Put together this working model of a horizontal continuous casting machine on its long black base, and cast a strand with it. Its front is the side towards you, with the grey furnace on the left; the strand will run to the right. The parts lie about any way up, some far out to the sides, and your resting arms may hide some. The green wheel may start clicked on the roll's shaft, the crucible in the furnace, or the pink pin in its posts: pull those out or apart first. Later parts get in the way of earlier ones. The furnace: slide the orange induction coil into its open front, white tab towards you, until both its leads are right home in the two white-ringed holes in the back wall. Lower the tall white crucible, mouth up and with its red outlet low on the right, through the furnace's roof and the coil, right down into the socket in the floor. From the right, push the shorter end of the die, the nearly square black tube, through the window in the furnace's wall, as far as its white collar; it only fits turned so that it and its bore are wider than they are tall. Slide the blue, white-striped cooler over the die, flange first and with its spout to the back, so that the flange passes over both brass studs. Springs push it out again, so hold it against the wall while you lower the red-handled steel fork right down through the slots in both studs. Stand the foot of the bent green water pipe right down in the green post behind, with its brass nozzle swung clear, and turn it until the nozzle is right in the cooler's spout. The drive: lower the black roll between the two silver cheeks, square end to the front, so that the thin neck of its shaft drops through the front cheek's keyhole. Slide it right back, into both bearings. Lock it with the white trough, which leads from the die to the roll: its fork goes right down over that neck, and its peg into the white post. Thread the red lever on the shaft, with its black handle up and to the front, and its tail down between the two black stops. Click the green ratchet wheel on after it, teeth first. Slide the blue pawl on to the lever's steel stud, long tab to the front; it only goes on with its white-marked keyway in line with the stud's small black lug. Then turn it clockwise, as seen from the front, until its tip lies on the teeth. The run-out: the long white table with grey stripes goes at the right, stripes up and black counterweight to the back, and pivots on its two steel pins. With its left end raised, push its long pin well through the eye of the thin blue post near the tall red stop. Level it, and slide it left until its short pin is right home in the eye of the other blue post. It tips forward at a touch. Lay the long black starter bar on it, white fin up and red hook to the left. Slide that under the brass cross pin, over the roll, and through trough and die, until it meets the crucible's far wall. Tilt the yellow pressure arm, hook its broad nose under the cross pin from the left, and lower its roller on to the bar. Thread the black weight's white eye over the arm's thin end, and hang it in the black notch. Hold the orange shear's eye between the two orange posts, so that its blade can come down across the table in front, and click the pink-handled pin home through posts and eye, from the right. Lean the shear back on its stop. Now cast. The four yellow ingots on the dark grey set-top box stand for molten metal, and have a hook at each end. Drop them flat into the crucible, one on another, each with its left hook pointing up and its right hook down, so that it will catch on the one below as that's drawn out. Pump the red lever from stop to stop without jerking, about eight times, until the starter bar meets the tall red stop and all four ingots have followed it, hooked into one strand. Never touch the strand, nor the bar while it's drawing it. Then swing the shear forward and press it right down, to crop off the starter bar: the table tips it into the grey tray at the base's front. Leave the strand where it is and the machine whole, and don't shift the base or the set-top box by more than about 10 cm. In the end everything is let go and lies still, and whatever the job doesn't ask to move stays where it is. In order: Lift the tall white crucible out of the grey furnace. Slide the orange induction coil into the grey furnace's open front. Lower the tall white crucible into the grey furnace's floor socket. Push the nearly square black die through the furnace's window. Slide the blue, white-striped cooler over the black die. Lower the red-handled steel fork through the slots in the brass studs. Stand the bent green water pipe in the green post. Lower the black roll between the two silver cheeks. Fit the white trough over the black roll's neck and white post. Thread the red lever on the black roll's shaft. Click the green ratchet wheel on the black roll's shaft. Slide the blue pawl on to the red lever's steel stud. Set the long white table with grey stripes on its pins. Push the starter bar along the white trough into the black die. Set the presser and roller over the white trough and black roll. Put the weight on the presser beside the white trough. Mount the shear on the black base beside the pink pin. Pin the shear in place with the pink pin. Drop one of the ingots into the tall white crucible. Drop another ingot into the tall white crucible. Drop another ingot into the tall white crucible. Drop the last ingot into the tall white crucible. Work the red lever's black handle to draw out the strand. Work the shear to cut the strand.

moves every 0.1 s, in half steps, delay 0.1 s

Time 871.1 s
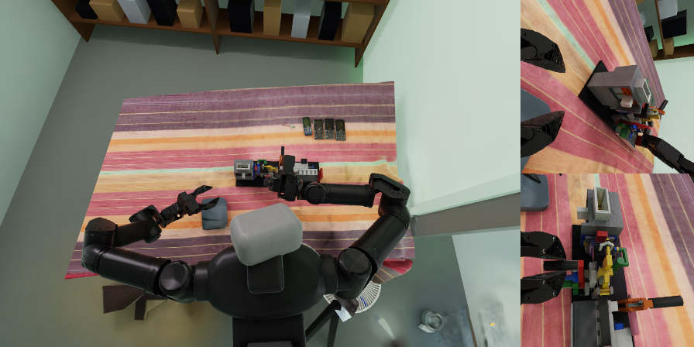C572 R501789331469589534594534497015e604710289 L441801323571548551559499419057e370699254

R473510501
R470512500
R477510500
R480512500
